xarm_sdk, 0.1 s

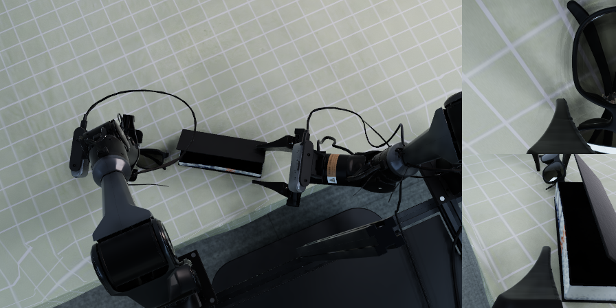R 139 58 63, 47 78 -41, 86 -51 2, 61. L 262 286 20, 6 -6 -100, 86 -51 8, 46. Camera -15 187 1172, 17 -7 -98, -40 -92 0
right.set_servo_cartesian([138.8, 58.0, 62.5, 177.7, -65.9, 61.4])
right.set_gripper_position(518)
left.set_servo_cartesian([261.7, 285.7, 20.3, 175.4, 1.0, 59.4])
left.set_gripper_position(390)

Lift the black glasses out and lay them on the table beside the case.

right.set_servo_cartesian([134.1, 62.4, 49.1, 179.5, -66.1, 59.5])
right.set_gripper_position(532)
left.set_servo_cartesian([256.5, 287.8, 59.2, 175.9, 0.8, 59.0])
left.set_gripper_position(403)
